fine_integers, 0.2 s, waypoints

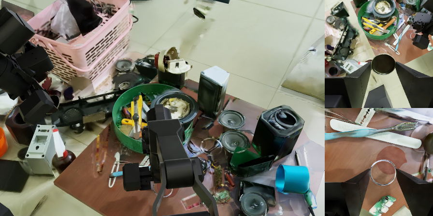R 310 -63 32, 9 7 -99, 63 -78 0, 47. L 247 199 249, 44 -20 -87, -42 -91 0, 43. Camera -63 -294 769, 59 37 -72, 53 -85 0
30999,-6251,3214,-29208,-10311,-1744,4712,24690,19857,24911,28720,-6247,7417,4278

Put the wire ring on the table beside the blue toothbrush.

31002,-6223,2075,-29224,-10283,-1714,4388,24667,19852,24896,28722,-6255,7404,3658
